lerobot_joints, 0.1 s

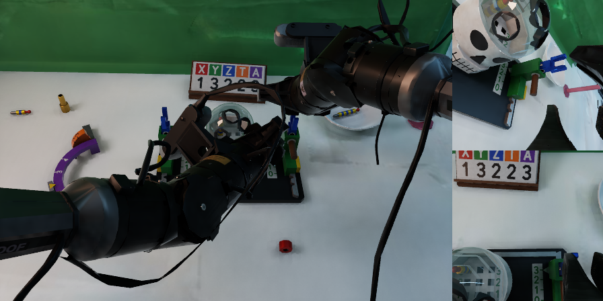R joints 31 112 -88 -30 38 49, 478 -90 143, 64 2 -77, 3 -100 0, 17. L joints -50 102 -56 -50 -23 -28, 369 -29 152, 78 -45 -44, 15 -54 83, 33. Camera 17 30 537, 67 -1 -75, 1 -100 3
{"right_j1.pos": 31.0, "right_j2.pos": 111.8, "right_j3.pos": -88.4, "right_j4.pos": -30.1, "right_j5.pos": 37.7, "right_j6.pos": 48.6, "right_grip.pos": 17, "left_j1.pos": -49.9, "left_j2.pos": 101.9, "left_j3.pos": -55.6, "left_j4.pos": -50.1, "left_j5.pos": -22.7, "left_j6.pos": -28.1, "left_grip.pos": 34}

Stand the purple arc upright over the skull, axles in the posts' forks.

{"right_j1.pos": 31.0, "right_j2.pos": 111.8, "right_j3.pos": -88.4, "right_j4.pos": -30.1, "right_j5.pos": 37.7, "right_j6.pos": 48.6, "right_grip.pos": 18, "left_j1.pos": -43.9, "left_j2.pos": 98.7, "left_j3.pos": -56.7, "left_j4.pos": -44.0, "left_j5.pos": -9.3, "left_j6.pos": -40.4, "left_grip.pos": 34}
